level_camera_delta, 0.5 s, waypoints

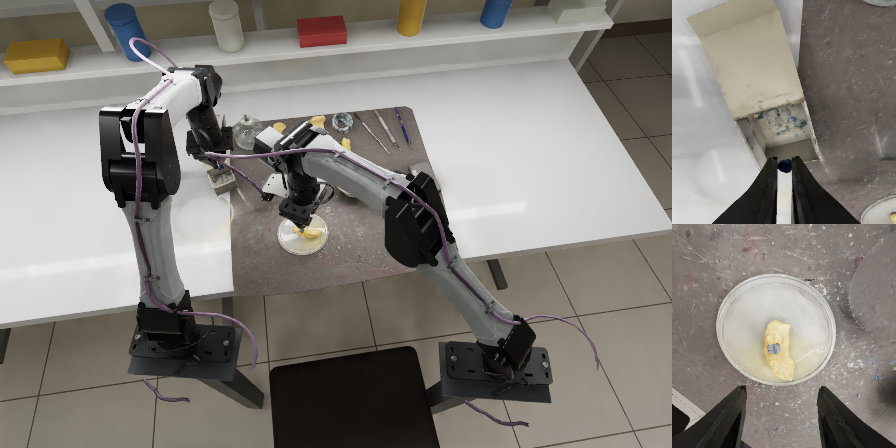R -61 797 466, -1 100 0, 39 1 92, 45. L -274 799 611, 0 100 -3, 99 0 15, 9. Camera 872, 1 87 49, 100 -1 0

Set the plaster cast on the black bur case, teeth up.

R501504497499498497499 L500496501501500500496
